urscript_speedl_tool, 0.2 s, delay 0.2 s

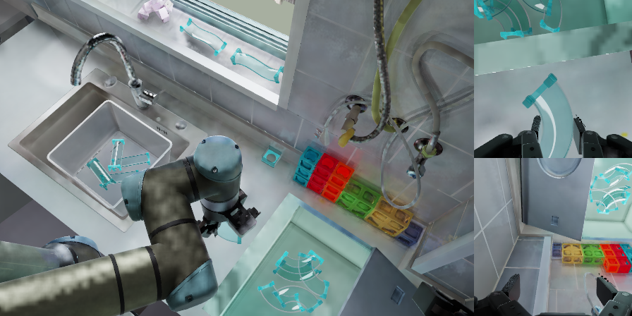R 316 527 40, 30 87 38, -82 3 57, 88. L -38 788 247, -3 100 -5, -73 -5 -68, 39. Camera 1156, 0 88 47, 100 0 0

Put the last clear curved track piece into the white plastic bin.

speedl(in_tool([0.000, 0.000, 0.000, 0.00, 0.00, 0.00]), a=5) # right
rq_move(0) # right
speedl(in_tool([0.235, -0.080, -0.013, -0.13, 0.05, 0.41]), a=5) # left
rq_move(255) # left
